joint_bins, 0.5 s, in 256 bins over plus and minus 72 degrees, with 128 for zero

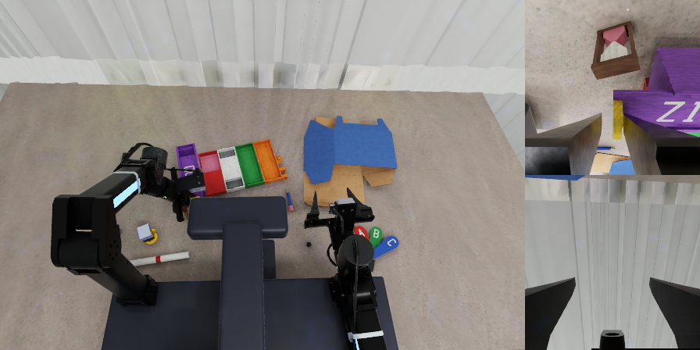R joints 5 2 0 0 1 0, 244 -228 231, 100 8 -3, -8 100 -2, 84. L joints -4 96 53 -39 27 73, 293 161 98, 10 -46 -88, 97 24 -1, 20. Camera -97 -32 945, 49 -2 -87, -2 -100 1

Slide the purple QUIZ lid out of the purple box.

128 128 128 128 128 128 255 121 106 107 130 127 120 41
